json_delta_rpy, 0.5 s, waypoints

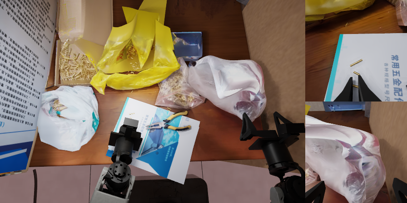R 439 -256 145, 93 -1 -37, -1 -100 0, 89. L 454 147 15, 80 -9 -59, -24 -96 -18, 8. Camera 356 71 694, 25 -2 -97, -4 -100 1

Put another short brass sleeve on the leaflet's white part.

{"right": {"position": {"x": 0.0, "y": 0.0, "z": -0.1}}, "left": {"position": {"x": 2.0, "y": 0.8, "z": 3.7}, "rotation": {"roll": -0.1, "pitch": -1.2, "yaw": 0.0}, "grip": 0.20}}
